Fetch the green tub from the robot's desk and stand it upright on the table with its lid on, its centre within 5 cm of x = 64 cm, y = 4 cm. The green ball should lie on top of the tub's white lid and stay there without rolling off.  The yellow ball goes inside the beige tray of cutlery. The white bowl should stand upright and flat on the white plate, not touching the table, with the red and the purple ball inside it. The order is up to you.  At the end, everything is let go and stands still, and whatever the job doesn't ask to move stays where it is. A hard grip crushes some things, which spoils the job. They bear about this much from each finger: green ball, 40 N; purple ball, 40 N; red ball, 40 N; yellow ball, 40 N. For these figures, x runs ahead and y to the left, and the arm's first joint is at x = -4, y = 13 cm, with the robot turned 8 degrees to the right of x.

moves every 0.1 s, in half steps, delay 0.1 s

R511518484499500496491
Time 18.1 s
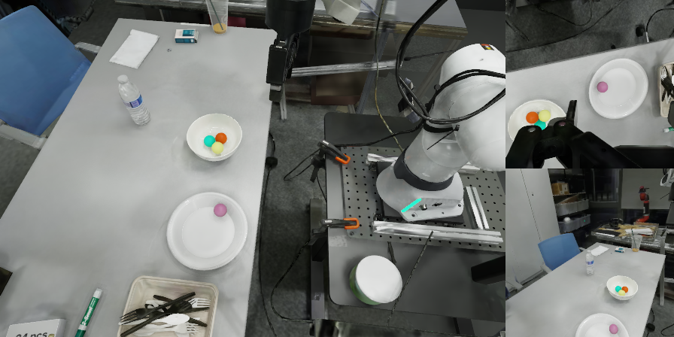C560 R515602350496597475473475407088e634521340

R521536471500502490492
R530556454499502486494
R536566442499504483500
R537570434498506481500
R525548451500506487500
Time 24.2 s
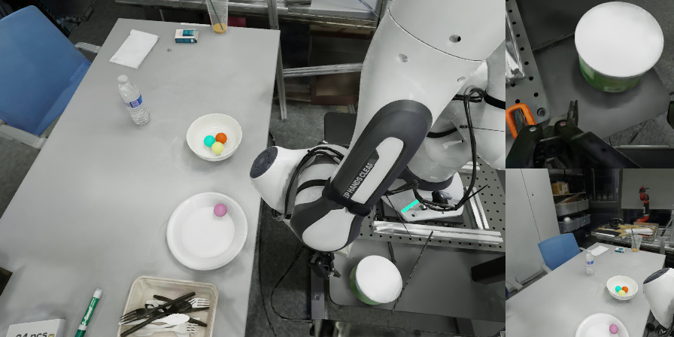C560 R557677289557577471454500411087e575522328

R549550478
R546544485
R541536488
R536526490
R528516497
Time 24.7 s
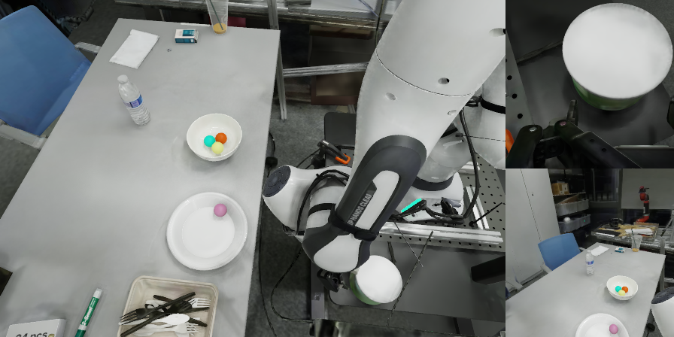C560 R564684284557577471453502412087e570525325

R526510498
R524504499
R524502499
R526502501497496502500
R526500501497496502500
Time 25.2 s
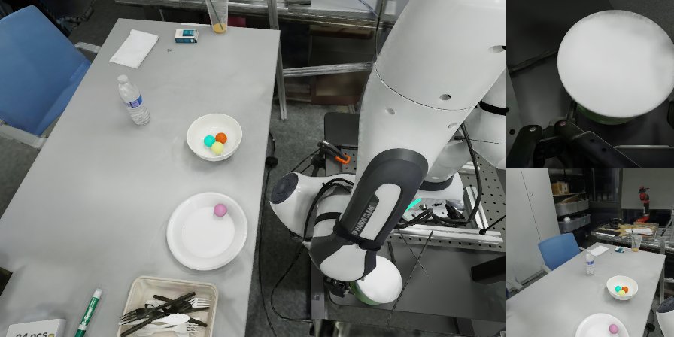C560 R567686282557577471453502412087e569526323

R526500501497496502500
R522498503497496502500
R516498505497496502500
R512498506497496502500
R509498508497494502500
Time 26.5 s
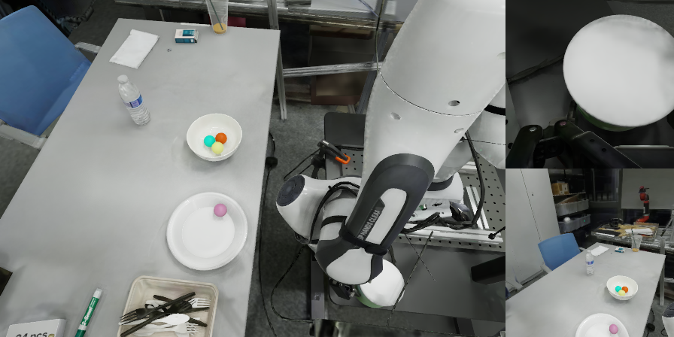C560 R570686281558576470453501412087e569526322

R504496505
R501496504
R501496504
R501496504
R501496504
R501496504
R502496503
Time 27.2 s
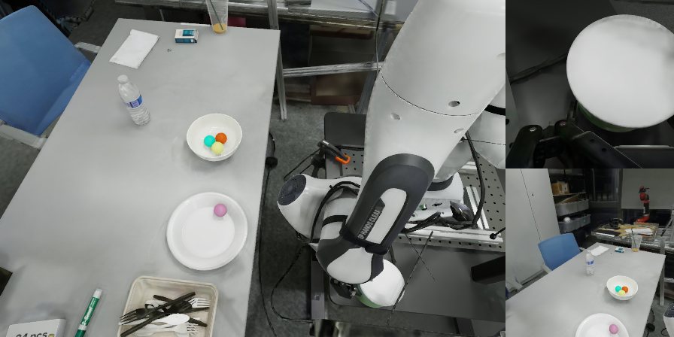C560 R571686281558576470454500411087e569526322

R502496503
R501496502
R501496502
hold
hold
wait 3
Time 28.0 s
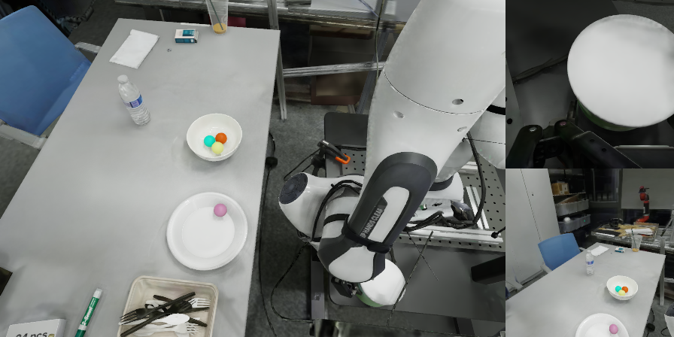C560 R571686282557577471454500411087e570526323

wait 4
R502500496
R505500494
R510500493
R510500493
R508500494
R506502498
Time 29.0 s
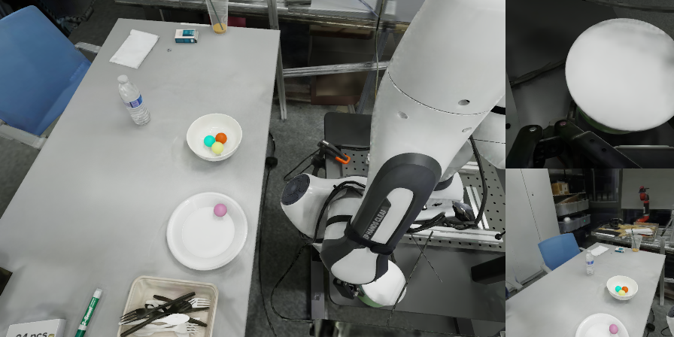C560 R572686281557576470454500411087e571526322

R502502499
hold
hold
R500502500500500500485
R500502500500500500485
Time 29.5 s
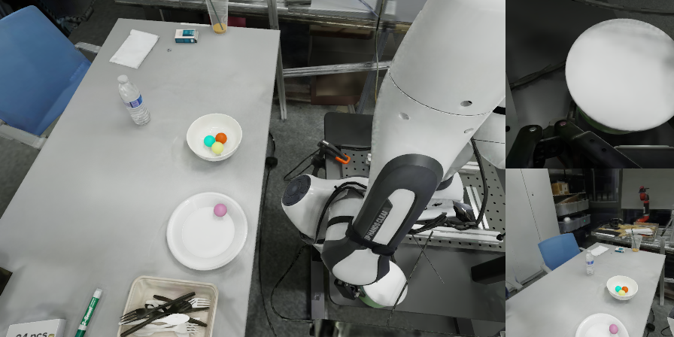C560 R573686280557576470454500411087e571526322

R500502500500500500485
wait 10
R489482506
R480464513
R450442533500496500490
R425422553500492500490
R412416563502492499490
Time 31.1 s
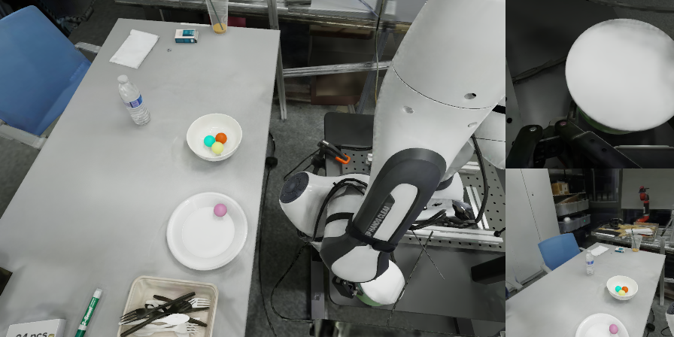C560 R570684282557577471456499410087e573524324

R409418562502494496490
R416424562504494495490
R441444548505496494490
R440452546505496494490
R436458549505494494490
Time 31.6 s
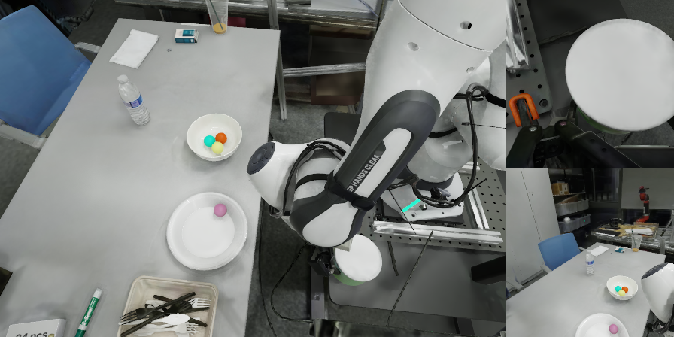C560 R554673292557578472461496408087e578521330

R424456556507494492490
R438464547507496492490
R432470550507486492490
R429476555507476492490
R441484545507478492490
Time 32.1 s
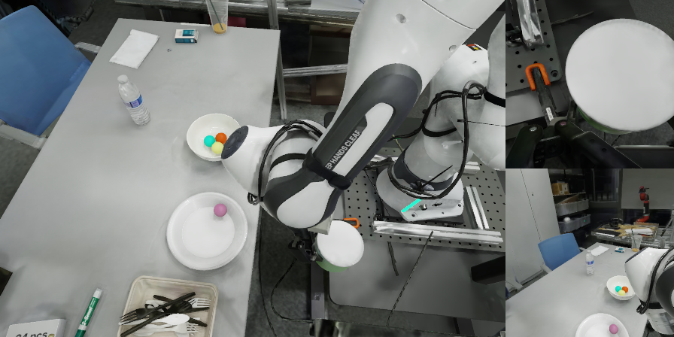C560 R544668297557578476466496406087e577521332

R431488548506470491490
R423494554506462491490
R433494551506466491490
R423500554506464491490
R417502559506460491490
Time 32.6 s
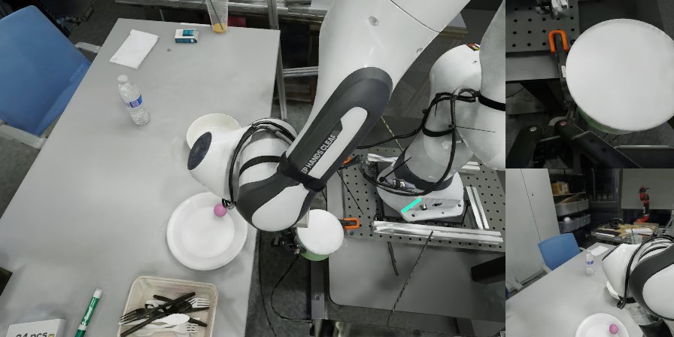C560 R533666302561579488485497401087e570525332

R427502556507466492490
R418504558507464492490
R413504561507460492490
R423502557507466492490
R415504560507464492490
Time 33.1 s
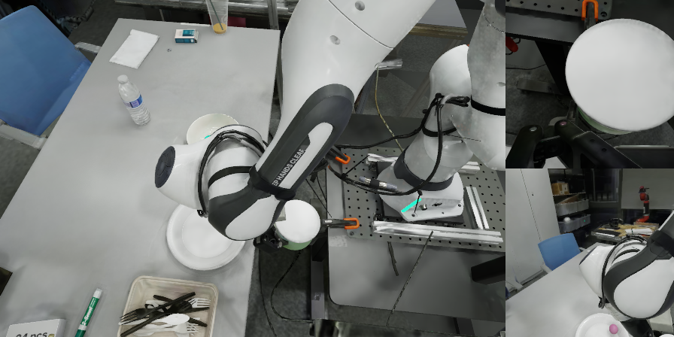C560 R519668308561579503510497401087e560530330

R410504564510460493490
R419502559510464493490
R413504561511464494490
R407504563511460494490
R419502562511466494490
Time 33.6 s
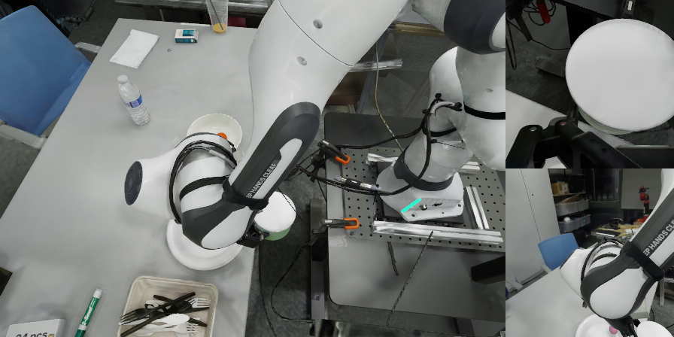C560 R506670313559579517532496405087e552537329

R413502564511464494490
R408502568511460494490
R417500563512464496490
R413500564512462496490
R408500568512460496490
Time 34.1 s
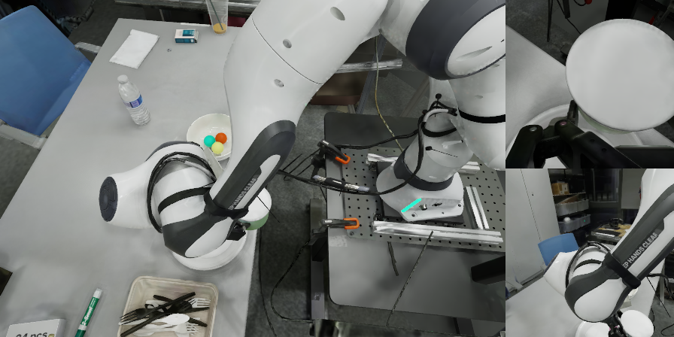C560 R494672318554579528551496414087e547542327

R416498564512466496490
R411500568513464497490
R405500570513462497490
R417498566515466496490
R410500567513464497490
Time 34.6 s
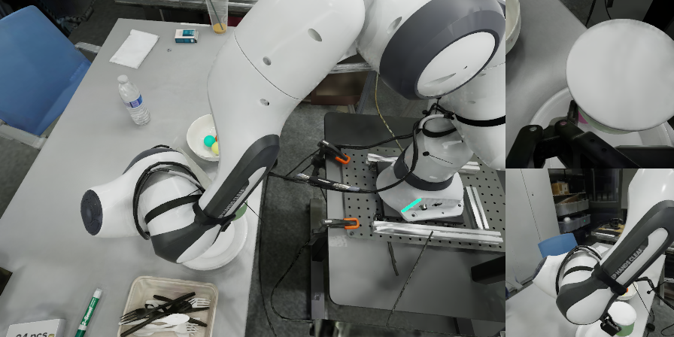C560 R481674324545580540570497428087e542548326

R404500569513462497490
R414498566513466497490
R407500566513464500490
R400502569513462500490
R409500565511466501490
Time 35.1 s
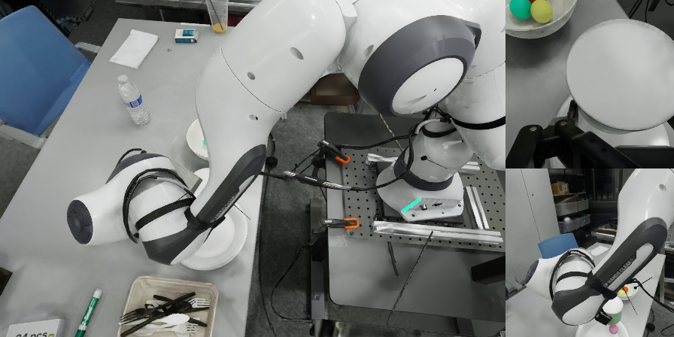C560 R468675330536579550584496446087e539553325

R404502566511464501490
R398504568512460503490
R410502564512466503490
R410508564512462503490
R407512566511456501490
